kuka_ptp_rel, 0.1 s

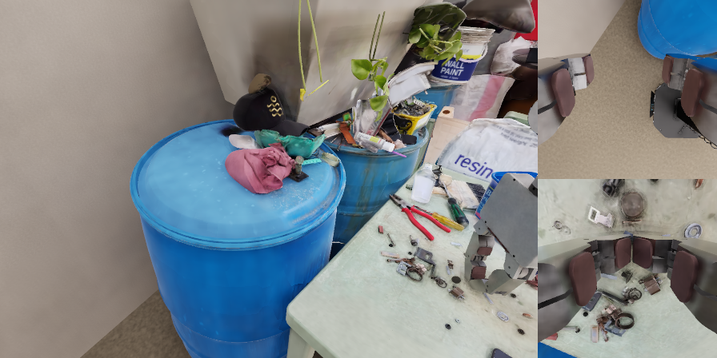R joints 49 63 102 92 143 -52 -69, 438 -511 4, 1 0 -100, -99 13 -1, 13. L joints -80 22 18 -103 54 -124 136, 267 511 272, 30 -2 -96, 0 -100 2, 102. Torso joints 24. Base. Camera 56 -1 578, 83 0 -56, 0 -100 0

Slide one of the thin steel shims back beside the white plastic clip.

R: PTP_REL {A1 -0.57, A2 0.00, A3 0.33, A4 -0.68, A5 -0.01, A6 -0.33, A7 -0.04}
R: GRIP(12.6)
